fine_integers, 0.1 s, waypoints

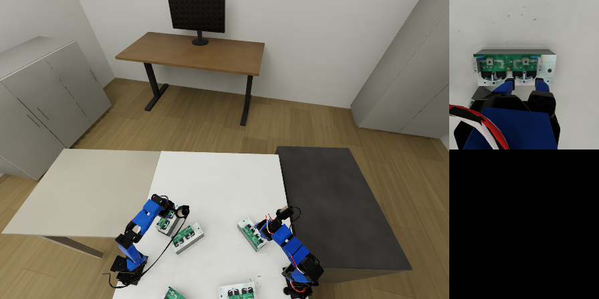R 149 -171 107, 11 11 -99, -75 -64 -16, 31. L 206 206 91, 5 -2 -100, 95 -32 6, 32. Camera -80 -37 876, 64 3 -77, 7 -100 1
14911,-17131,10727,-27121,12588,-830,3113,20634,20606,9131,25133,18023,436,3200

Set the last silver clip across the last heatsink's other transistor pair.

14852,-17134,10720,-27147,12664,-800,3114,19601,23194,10579,24394,18446,814,3132
